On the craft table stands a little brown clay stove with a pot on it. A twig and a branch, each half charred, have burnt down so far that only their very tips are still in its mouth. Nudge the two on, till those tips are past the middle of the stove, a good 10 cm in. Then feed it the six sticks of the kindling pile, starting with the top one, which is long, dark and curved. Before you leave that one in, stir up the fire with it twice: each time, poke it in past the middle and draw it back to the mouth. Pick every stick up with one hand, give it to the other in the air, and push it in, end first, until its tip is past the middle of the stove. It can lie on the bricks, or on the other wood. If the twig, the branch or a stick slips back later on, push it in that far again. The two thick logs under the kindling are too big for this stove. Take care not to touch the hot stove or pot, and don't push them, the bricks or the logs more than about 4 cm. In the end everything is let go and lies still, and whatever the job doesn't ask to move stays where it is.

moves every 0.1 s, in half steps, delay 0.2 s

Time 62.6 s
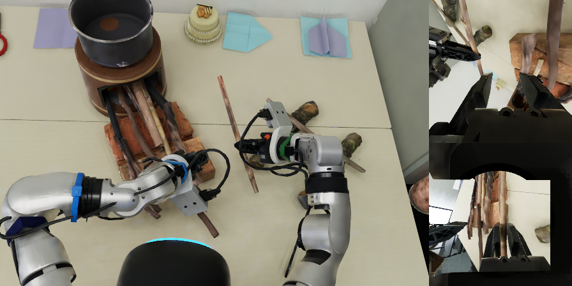C563 R523681339428560535569560539010e555651285 L504676326540571558419557485045e442642292

R489494498 L577506464519506488500
R489494498 L550502483515502490500
R492494498 L519498500509500493500
R491494499 L510496499505502496500
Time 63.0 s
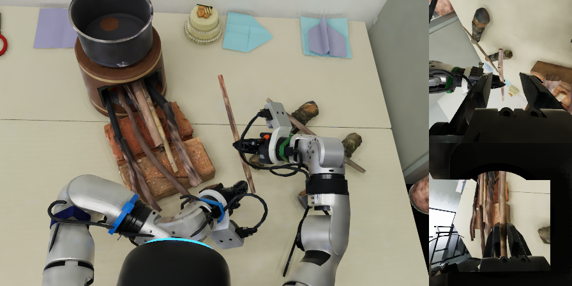C563 R522681339427558535568562538010e555651284 L522679315550562561424565497045e458648296

R492494498 L503496502
R496496500 L504496498
R496496500 L504496498
L504498498
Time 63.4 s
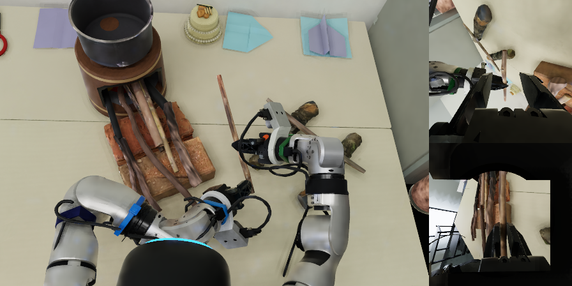C563 R521681339426557535567563539010e555651285 L524679316550559563425566498045e460649296

L504498498
L502498497
hold
hold
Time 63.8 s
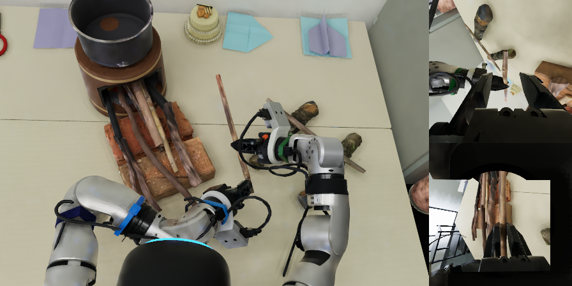C563 R521680339426557535567563539010e555651285 L524678316551559563425566499045e460649296

hold
hold
L505506508
L511514513
L522526529498498499489
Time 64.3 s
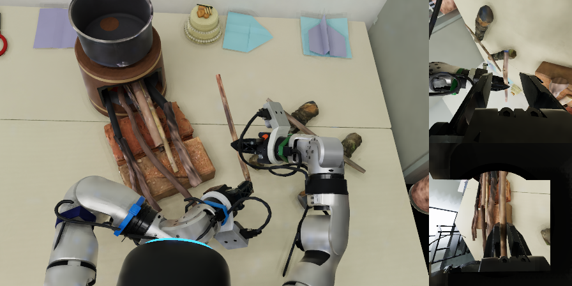C563 R521680339426557535567563539010e555652285 L524678315551558563425566499045e460649296

L530534539497496498489
L527532537497496498493
L520526533
L509512519500498500465
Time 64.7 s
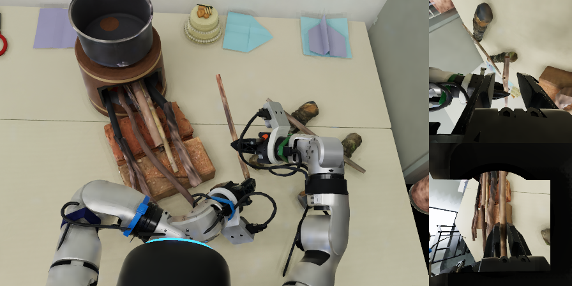C563 R521680339426557535567563539010e555652285 L528683319551559563426567498036e462652295

L506504510500498500465
L502500504500498500479
L498500503497498501488
R500498500500500500514 L499500502497500501488
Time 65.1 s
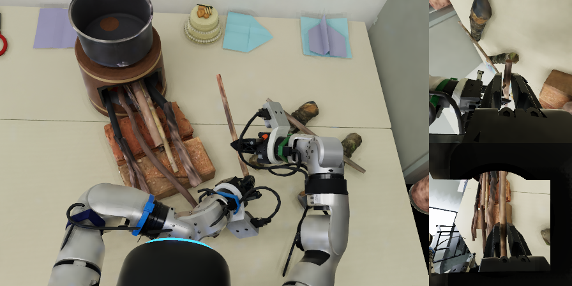C563 R521680339426557535567563539010e555652285 L530685322551558563426567498013e464654295

R500498500500498500514 L499500502497500501488
R500498500500500500511 L499500502500500500490
R504506500 L501496503501500498491
R506506501 L501496503501500498491
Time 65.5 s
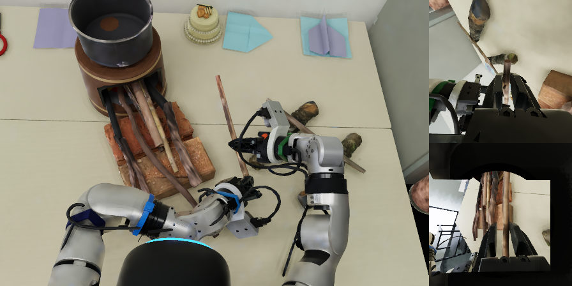C563 R520679339425556534566564540022e555651285 L530686322551560562425567497011e464654295

R503504499 L501496503
R501504498
R503502499 L500500500
L498500499
